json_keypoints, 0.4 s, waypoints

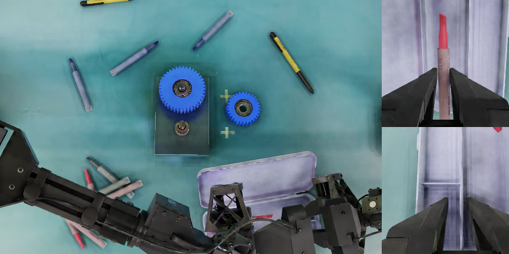R -174 -204 16, -13 67 -73, 98 19 -1, 16. L -168 -95 70, 21 -30 -93, -97 -15 -17, 10. Camera -160 5 804, 21 -2 -98, 0 -100 2
{"right": {"points": [-158.3, -284.3, 104.5, -192.1, -207.9, 16.5, -156.4, -201.1, 16.2]}, "left": {"points": [-193.9, -58.6, 182.0, -183.0, -97.0, 67.9, -154.0, -92.6, 73.0]}}

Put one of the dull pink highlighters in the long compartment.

{"right": {"points": [-155.7, -283.8, 102.4, -188.0, -207.8, 13.6, -152.7, -201.5, 13.4]}, "left": {"points": [-191.7, -62.5, 174.3, -177.2, -101.8, 61.4, -157.7, -98.7, 64.7]}}
